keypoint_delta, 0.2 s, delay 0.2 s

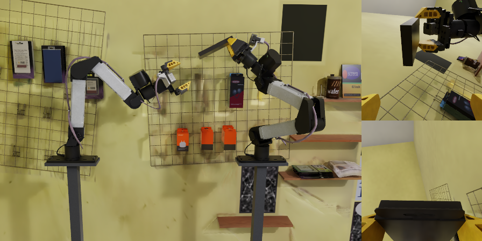R 206 -21 1447, -74 -65 19, 6 22 97, 65. L 10 108 1448, 87 -48 9, 49 83 -26, 87. Camera 667, 0 21 98, 100 -1 0

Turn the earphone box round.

R493514513491512516489515494 L500500500498496501502504499
